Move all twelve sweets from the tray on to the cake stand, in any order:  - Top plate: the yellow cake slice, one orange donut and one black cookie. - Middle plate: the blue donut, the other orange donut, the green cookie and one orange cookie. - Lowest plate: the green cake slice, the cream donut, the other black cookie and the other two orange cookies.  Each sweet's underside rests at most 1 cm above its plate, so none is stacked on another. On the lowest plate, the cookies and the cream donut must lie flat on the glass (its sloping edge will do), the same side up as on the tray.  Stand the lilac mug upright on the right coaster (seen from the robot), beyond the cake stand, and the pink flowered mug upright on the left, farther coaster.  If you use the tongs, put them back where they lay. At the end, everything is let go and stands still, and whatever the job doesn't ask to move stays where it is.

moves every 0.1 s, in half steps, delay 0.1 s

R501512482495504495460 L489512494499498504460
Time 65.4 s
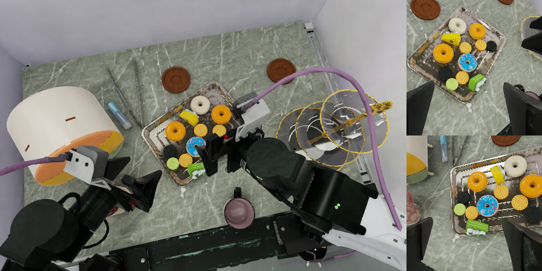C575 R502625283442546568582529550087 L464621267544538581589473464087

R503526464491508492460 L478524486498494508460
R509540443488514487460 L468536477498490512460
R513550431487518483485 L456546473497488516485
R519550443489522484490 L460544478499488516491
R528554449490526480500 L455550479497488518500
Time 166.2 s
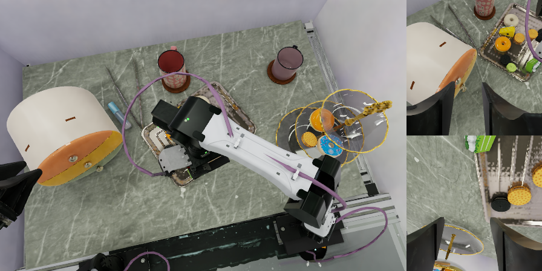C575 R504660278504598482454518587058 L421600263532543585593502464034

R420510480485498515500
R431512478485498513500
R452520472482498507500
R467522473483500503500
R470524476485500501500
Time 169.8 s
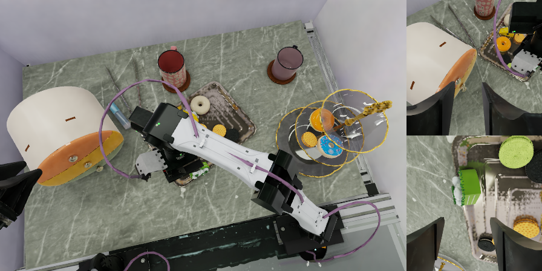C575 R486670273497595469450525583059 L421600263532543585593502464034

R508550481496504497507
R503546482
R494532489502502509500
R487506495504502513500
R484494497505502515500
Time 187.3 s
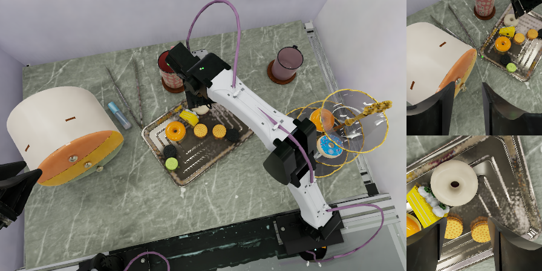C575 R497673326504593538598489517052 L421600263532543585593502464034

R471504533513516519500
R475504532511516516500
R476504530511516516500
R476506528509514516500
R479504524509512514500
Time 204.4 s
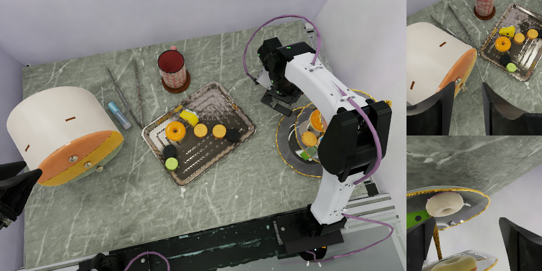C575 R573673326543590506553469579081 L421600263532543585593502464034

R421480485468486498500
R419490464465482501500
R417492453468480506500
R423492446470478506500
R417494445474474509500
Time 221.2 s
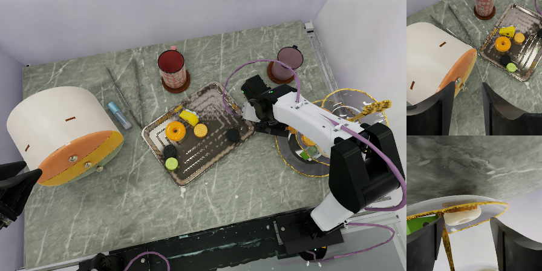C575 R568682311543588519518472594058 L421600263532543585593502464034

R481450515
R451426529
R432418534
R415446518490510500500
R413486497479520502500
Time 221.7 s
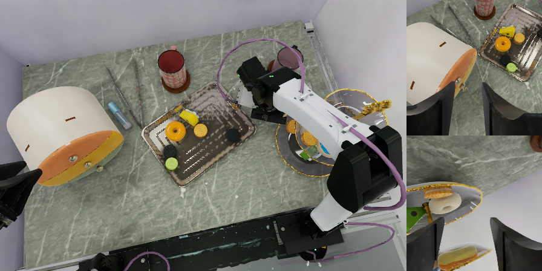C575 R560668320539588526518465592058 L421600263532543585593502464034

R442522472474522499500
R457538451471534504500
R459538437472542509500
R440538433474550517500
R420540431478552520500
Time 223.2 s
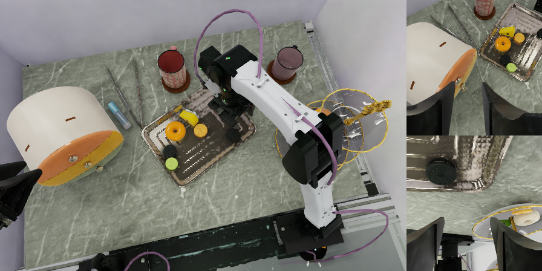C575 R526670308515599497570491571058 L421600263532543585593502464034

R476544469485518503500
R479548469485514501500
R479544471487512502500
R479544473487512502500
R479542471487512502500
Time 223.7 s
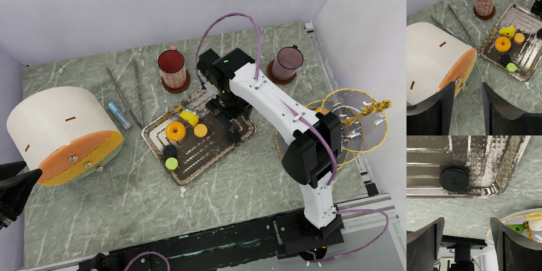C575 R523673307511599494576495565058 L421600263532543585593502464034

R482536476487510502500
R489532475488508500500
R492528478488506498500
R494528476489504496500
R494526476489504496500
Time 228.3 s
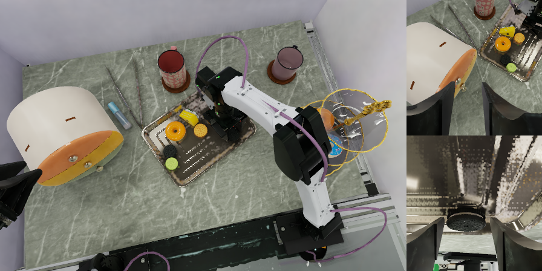C575 R521691303510599489579499562058 L421600263532543585593502464034

hold
R500502498500500500494
R500502498500500500494
R500502498500500500488
R500500498500500500488
R502500498498500500488
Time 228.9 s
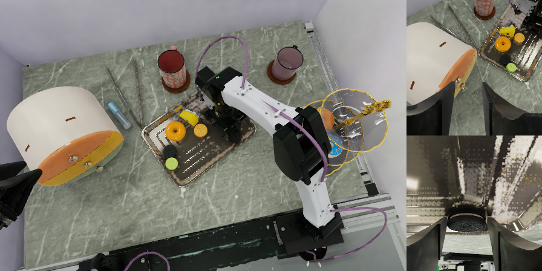C575 R520691303510599489579499562048 L421600263532543585593502464034

R502500498498500500488
R502500498498500500488
R502500498498500500494
R502476498498500500494
R502452498498500500494
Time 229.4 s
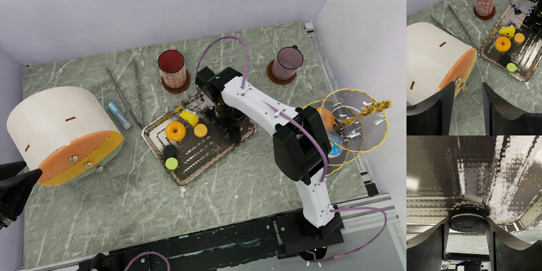C575 R520691303510599489579499562044 L421600263532543585593502464034

R505416497498494498504
R507388497500488498500
R518402493501474494500
R529424485500460490500
R542446484501450486500
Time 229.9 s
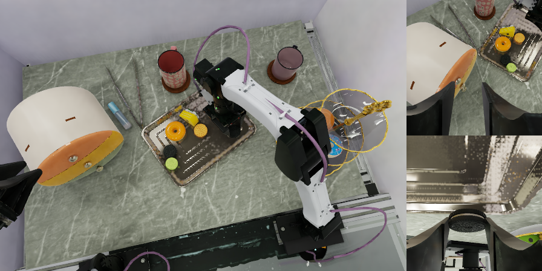C575 R520682303512599487576499565044 L421600263532543585593502464034

R547452491505444487500
R558448495508442489500
R565444499510440490500
R569440503514440492500
R570440508515438495500
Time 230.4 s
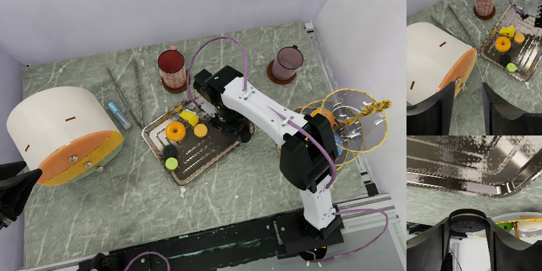C575 R529678298523597488554497584044 L421600263532543585593502464034

R566446509515438495500
R560450508515436495500
R549456510515436495500
R539458510515436495500
R546466513515438495500
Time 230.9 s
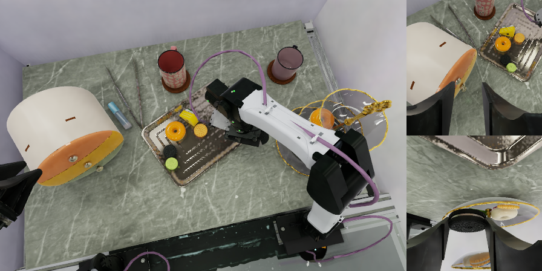C575 R540673295529596499523495597044 L421600263532543585593502464034

R557472513515440495500
R572490518515456497500
R575504525515470499500
R569512532514482501500
R557510533514488501500
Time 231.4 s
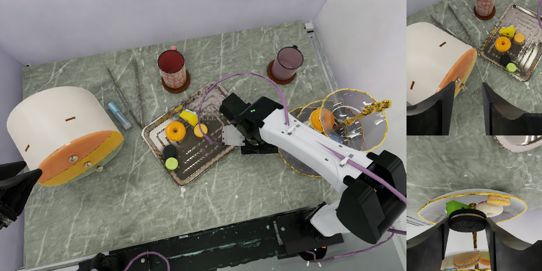C575 R552674292530595507497493600044 L421600263532543585593502464034

R539510530514490501500
R527508528516492501500
R524508525514494501500
R522504523512494500500
R520498522512496500500
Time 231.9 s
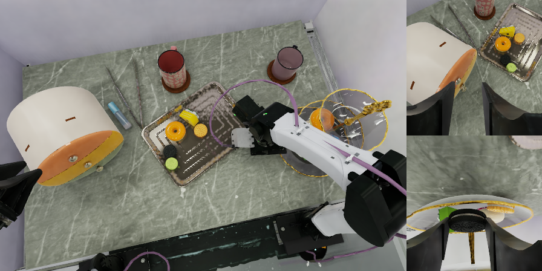C575 R558680293529595508495493600044 L421600263532543585593502464034

R519496520512496500500
R519496518512496500500
R519496518512496500500
R521500516510498500500
R519500516509498498500
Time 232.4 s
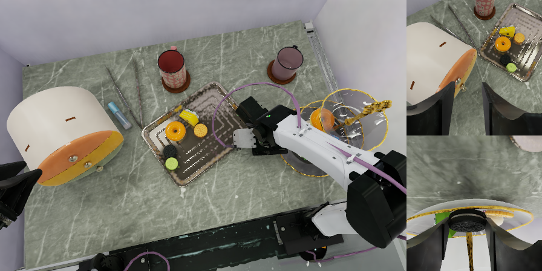C575 R560682294528595511493491599044 L421600263532543585593502464034

R518498514507500497500
R514498511507500497500
R515498509507500497500
R515498509507500497500
R515498509506500499500
R513498509
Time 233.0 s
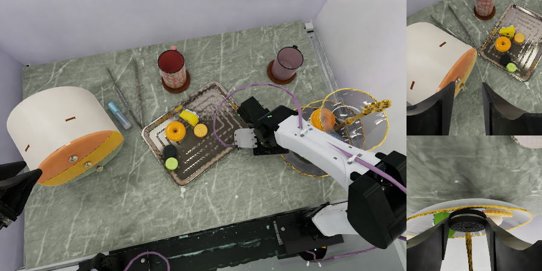C575 R561682294529595512493490599044 L421600263532543585593502464034

R513498509
R513498509
R513498509
R513498509
R511498508
R509498506
R504498503
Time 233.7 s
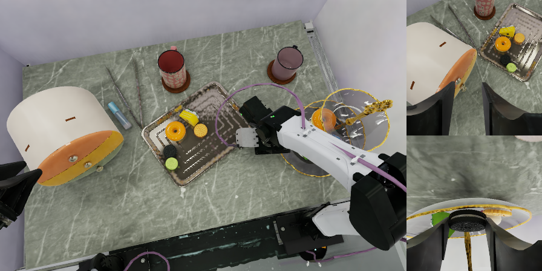C575 R562682295529595513493488599044 L421600263532543585593502464034

hold
R496498501
R496498501
R496498501
R496496499
R496498499
R496498499
R496496501
R496496501
R496496501500498500515
R496496499500498500515
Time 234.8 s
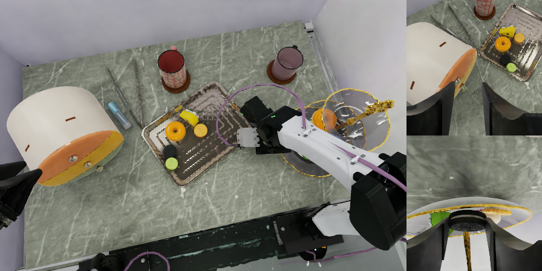C575 R563682295530595514493488599045 L421600263532543585593502464034

R496496499500498500513
R496496499
R486474499
R475452501
R445428501
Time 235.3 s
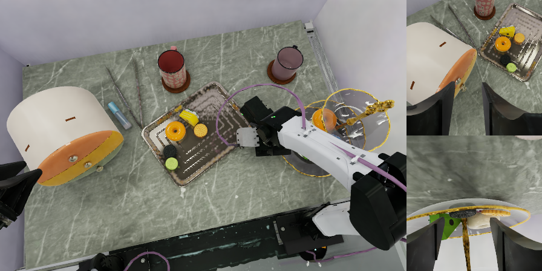C575 R563682296529595514493487599058 L421600263532543585593502464034

R416408502
R400420499499506504500
R405448487493514503500
R424472481490520500500
R425486485489532504500
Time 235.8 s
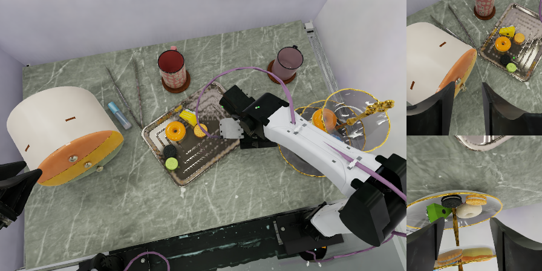C575 R546670300525595518493483598058 L421600263532543585593502464034

R420490494492540511500
R412494503495548517500
R409498505496552520500
R406500500496550520500
R401500497494550519500
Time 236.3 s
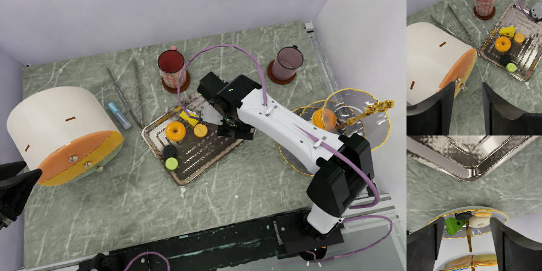C575 R533670304521597512513485598058 L421600263532543585593502464034

R421498489495538515500
R421500487493538515500
R420502484493538513500
R425500489496534511500
R417504488495538513500
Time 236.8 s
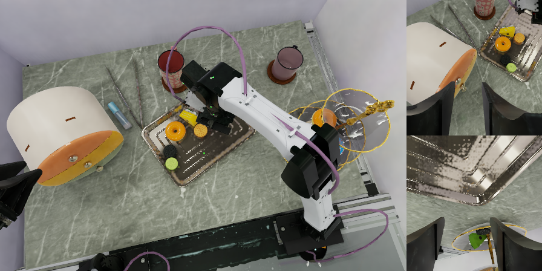C575 R516671308511599509540488591058 L421600263532543585593502464034

R418504482495540515500
R430500484495534513500
R432496483497534516500
R437492479495532515500
R436490481497532516500
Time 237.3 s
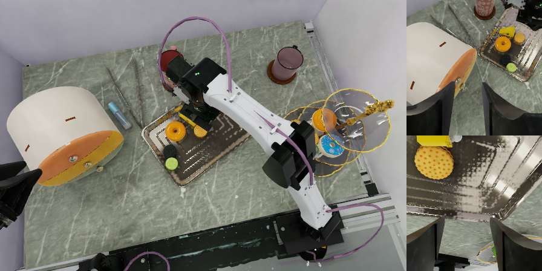C575 R504673309503600508558491581058 L421600263532543585593502464034

R442500483497526514500
R457512479496522511500
R463518481497516507500
R469520484498514508500
R468518486498510508500
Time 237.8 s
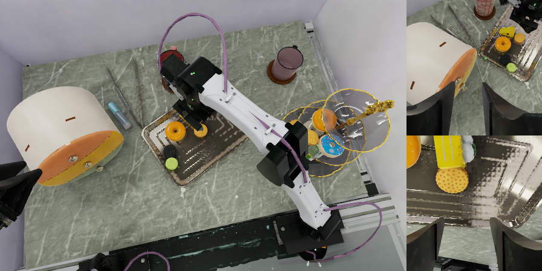C575 R498674309498600508568496573058 L421600263532543585593502464034

R468520486498510508500
R465510489500508508500
R463510489502508511500
R470506488500506508500
R474504485499504506500
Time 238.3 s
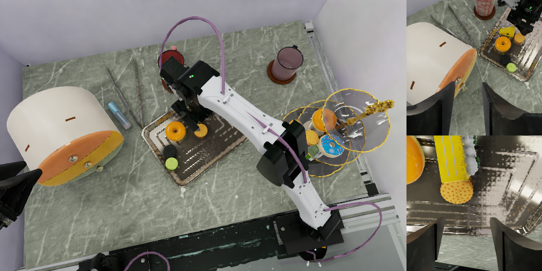C575 R495677309496600509572497569058 L421600263532543585593502464034

R476492487501502506500
R478490488
R478490488
R480490486
R480490486
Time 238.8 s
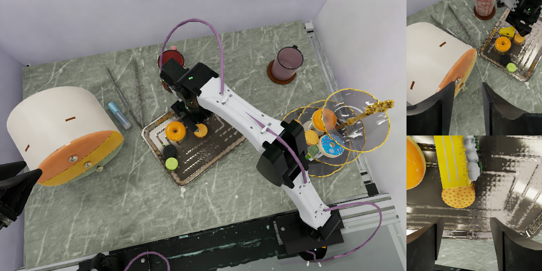C575 R495679309495600508573498568058 L421600263532543585593502464034

R480490486
R480490486
R480490486
R480490486
R482490486
R487490493
R494490499
R496490501
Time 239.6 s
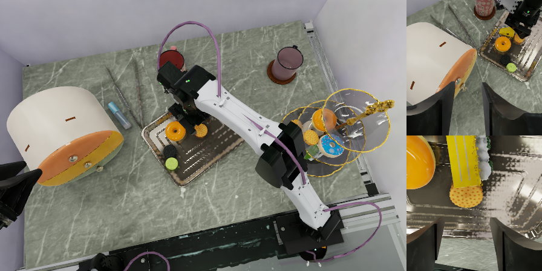C575 R493679307495600508573499569058 L421600263532543585593502464034

R496490501
R496490501
R496490501
R496490501
R496490501
R496490501
R496490501
R496490501
R498492502
R498492502
R500494500
R500494500
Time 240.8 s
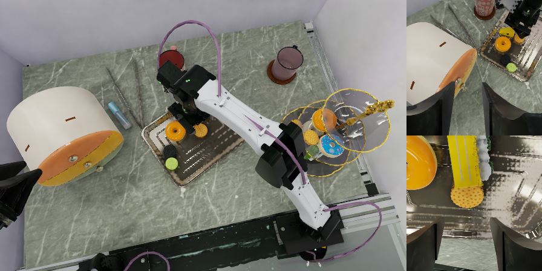C575 R492678307494599508573499568058 L421600263532543585593502464034

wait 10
R500516500500500500505
R498532502500500500505
R500538500
R498544500
R496542501
R495538503
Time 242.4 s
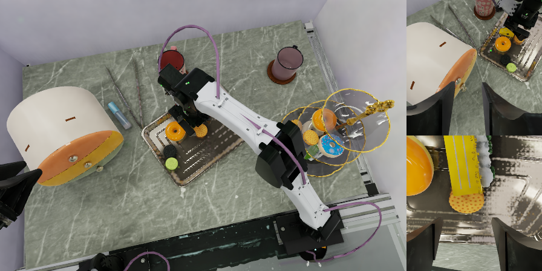C575 R493682307495600507573499568062 L421600263532543585593502464034

R495534503
R495530503
R495530503
R498530502
R498532502
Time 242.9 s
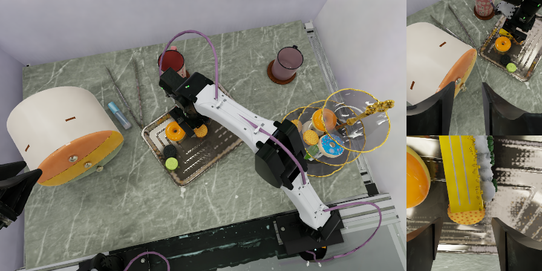C575 R492686307494599508573499568062 L421600263532543585593502464034

R500528500
R500522500
R500518498
R502518498
R503516496
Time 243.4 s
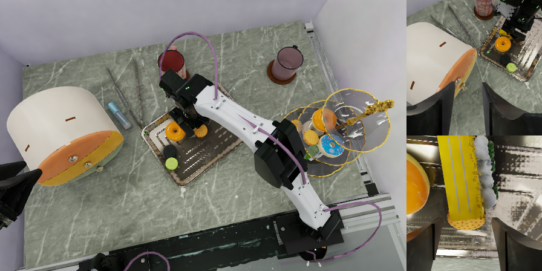C575 R492688308493599509573499568062 L421600263532543585593502464034

R503516496
R503518496
R503518496
R503518496
R503518496
R503516496
R503514496
R500512498
R500512498
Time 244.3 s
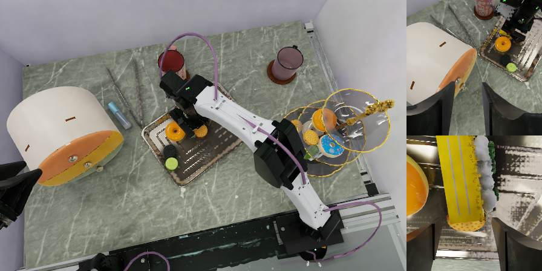C575 R492689308493599509573499568062 L421600263532543585593502464034

R500512498
R502512498
R502512498
R502512498
R500510498
R500508498
R502508498
R500508498
R500508498
R500508498
R500508498
R500508498
R502508498
R500508498
R502508498
R500506498
